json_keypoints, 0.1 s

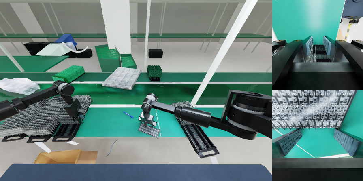R 555 -98 4, 29 -13 -95, 39 92 0, 83. L 532 439 93, 1 0 -100, -100 -2 -1, 30. Base. Camera 107 1 750, 77 0 -63, 0 -100 0
{"right": {"points": [519.8, -82.5, 117.9, 534.6, -145.1, 4.1, 575.2, -50.0, 4.1]}, "left": {"points": [531.3, 438.4, 213.1, 507.2, 438.1, 93.0, 556.9, 439.3, 93.3]}, "base": [0.0, 0.0, 0.000]}

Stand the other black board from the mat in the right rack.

{"right": {"points": [512.0, -77.9, 118.1, 527.4, -140.6, 4.2, 567.0, -44.0, 4.3]}, "left": {"points": [531.4, 438.5, 213.2, 505.9, 438.0, 93.0, 558.5, 439.3, 93.4]}, "base": [0.0, 0.0, -0.001]}
